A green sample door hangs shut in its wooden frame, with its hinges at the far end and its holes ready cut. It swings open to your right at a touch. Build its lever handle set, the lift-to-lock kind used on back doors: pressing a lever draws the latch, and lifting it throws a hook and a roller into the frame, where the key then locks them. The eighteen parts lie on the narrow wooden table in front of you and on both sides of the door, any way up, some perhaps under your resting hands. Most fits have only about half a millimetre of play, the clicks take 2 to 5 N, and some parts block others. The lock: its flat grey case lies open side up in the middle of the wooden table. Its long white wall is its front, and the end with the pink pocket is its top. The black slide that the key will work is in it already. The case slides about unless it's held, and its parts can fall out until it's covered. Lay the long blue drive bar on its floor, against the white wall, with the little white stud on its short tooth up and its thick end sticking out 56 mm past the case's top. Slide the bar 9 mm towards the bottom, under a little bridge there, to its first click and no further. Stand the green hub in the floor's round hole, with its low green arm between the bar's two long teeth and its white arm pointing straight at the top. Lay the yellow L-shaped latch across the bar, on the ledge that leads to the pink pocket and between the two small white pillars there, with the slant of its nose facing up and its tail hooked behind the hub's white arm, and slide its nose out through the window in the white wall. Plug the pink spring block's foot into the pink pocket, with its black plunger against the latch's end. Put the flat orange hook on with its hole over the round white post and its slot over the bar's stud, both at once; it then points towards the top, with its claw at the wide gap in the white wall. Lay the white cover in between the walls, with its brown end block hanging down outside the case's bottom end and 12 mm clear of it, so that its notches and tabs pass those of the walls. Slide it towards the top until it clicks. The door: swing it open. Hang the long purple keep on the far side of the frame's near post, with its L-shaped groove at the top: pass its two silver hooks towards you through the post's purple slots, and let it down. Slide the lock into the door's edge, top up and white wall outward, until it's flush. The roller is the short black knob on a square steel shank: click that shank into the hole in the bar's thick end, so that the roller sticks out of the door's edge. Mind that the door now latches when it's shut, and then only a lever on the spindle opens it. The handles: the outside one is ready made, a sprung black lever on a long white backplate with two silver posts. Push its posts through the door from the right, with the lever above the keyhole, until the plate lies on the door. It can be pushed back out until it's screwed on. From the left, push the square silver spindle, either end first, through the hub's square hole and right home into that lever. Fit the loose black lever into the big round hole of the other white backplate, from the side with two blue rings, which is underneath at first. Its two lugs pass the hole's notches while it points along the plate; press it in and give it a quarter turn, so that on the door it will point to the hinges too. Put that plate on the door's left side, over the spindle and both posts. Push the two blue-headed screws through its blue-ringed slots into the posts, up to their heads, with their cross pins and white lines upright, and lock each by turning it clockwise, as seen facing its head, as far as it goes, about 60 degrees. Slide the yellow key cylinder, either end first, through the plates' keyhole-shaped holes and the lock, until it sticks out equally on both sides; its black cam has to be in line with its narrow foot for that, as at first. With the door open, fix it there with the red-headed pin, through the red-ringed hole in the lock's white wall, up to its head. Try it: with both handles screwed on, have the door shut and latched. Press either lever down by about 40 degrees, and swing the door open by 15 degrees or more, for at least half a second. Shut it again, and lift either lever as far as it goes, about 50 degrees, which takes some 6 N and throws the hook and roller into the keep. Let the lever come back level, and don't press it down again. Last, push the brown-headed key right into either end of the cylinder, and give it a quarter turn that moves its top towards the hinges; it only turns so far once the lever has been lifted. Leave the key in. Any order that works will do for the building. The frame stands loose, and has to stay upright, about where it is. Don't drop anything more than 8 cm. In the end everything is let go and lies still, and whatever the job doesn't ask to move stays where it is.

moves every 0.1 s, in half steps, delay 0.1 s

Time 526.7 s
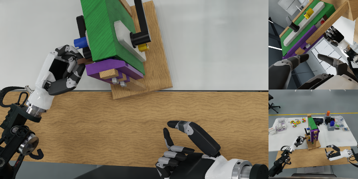C577 R481663247435514575454571447017e567597193 L433673284594469517485508599010e371653194

L504498502
L506500501
L506500501
L506502501
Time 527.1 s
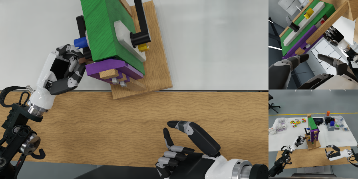C577 R481663247435514575454571447017e567597193 L434672284594469517485508599010e372653194

L506502501
L506500501
L508500501
L510500501
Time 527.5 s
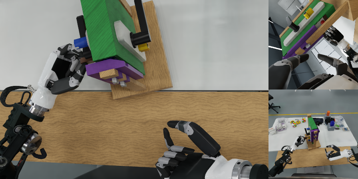C577 R481663247435514575454571447017e567597193 L435673284594469517485508598010e373653195

L512500501
L512500503
L512500503
L510500503
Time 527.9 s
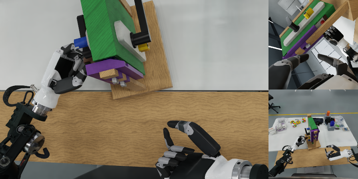C577 R481663247435514575454571447017e567597193 L437673285594469517485508599010e374654195

L508498501
L506498501
L506500501
L506500501
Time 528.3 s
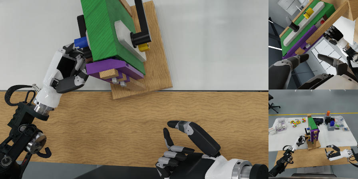C577 R481663247435514575454571447017e567597193 L438673285594469517485508599010e374654196

L506498501e495496511
L506498501e495496509
L504498502
L504500502
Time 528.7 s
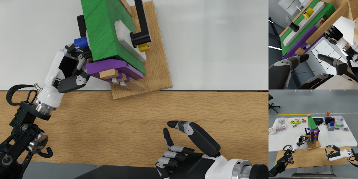C577 R481663247435514575454571447017e567597193 L439673285594469517485508599010e374653196

L504500502
L504498500
L504498500
L506500501
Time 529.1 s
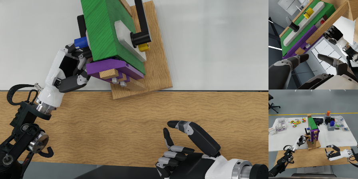C577 R481663247435514575454571447017e567597193 L439673285594469517485508598010e374653197

L506500501
L500500500
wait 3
L500500500488500497495
L500500500475500494495
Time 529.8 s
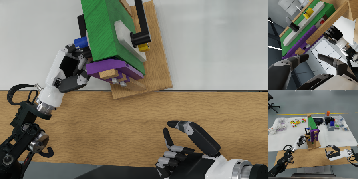C577 R481663247435514575454571447017e567597193 L439673286593469518485512598010e374653196

L500500500471500495495
L500498500471500495495
L500498500471500495495
L500498500471500493495
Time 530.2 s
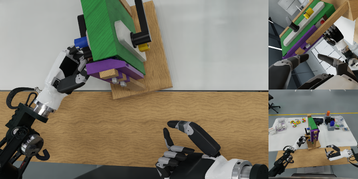C577 R481663247435514575454571447017e567597193 L439673286592470525486533593010e370653192

L500498500473498492495e478492500
L500498500473498494495e474490504
L500498502474502496495
L500498502471502495495
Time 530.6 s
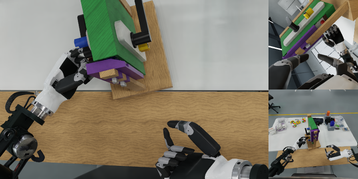C577 R481663247435514575454571447017e567597193 L439674286590471531488553584010e367652191

L500498502471500495495
L500498500473498494495
L500498502473500492495
L500498502471500493495
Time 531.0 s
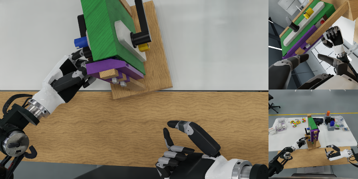C577 R481663247435514575454571447017e567597193 L439674287589474537491570571010e365651192

L500498502471500495495
L500498502473500494495
L500498502473500494495
L500498502471500495495e482486528
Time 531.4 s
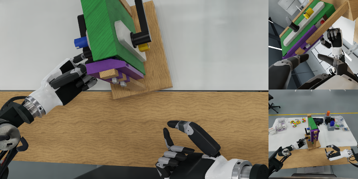C577 R481663247435514575454571447017e567597193 L439675287588479542494584554010e364650195

L500498502471500495495e477482532
L500498502473500494495
L500498502473500494495
L500498502473500494495e481480536
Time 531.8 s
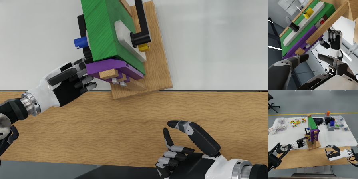C577 R481663247435514575454571447017e567597193 L439675287587484547498594535010e361647200

L500498504471500493495e478474540
L500500504473502494495
L500500504473500494495
L500500504471500495495
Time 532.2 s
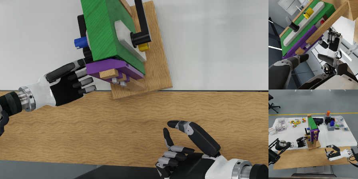C577 R481663247435514575454571447017e567597193 L439676286586490549503599514010e358643207

L500500504471500495495e480466544
L500500504474500496495
L500500502474500496495
L500500502473500494495
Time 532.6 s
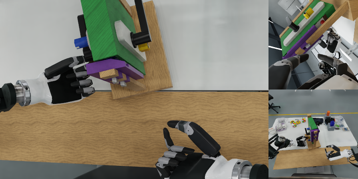C577 R481663247435514575454571447017e567597193 L439677286586497551508599492010e356638214

L500500504486502497495
hold
hold
hold
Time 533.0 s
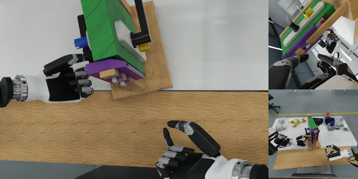C577 R481663247435514575454571447017e567597193 L439677286586500550509599485010e354633218

hold
L500498500
hold
L500498500500498500525
L498500500500498500525e492490505
L498500500500500500514e492490505
L498502500500502502505
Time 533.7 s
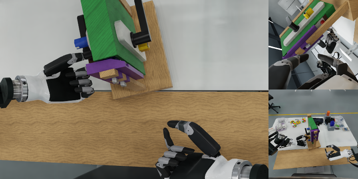C577 R481663247435514575454571447017e567597193 L439676286586499551509598486023e354633219

hold
hold
hold
L496500498
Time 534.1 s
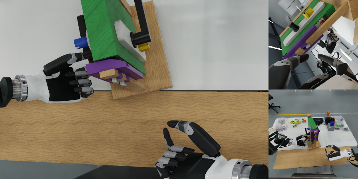C577 R481663247435514575454571447017e567597193 L439676286586500550509598485023e354632219

L492500499
L490500497
L486500495e480474506
L477500494e472466505
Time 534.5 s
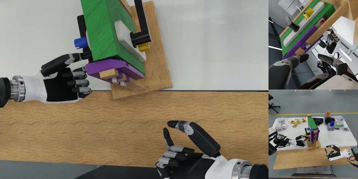C577 R481663247435514575454571447017e567597193 L437676286586499551510598485023e352631218

L467502495
L467500493
L469500491
L473500492e476468500
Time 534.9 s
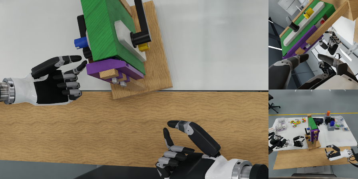C577 R481663247435514575454571447017e567597193 L430677285586500551509599486023e347626218

L486500495e483466510
L488502497
L488498497
L486500495
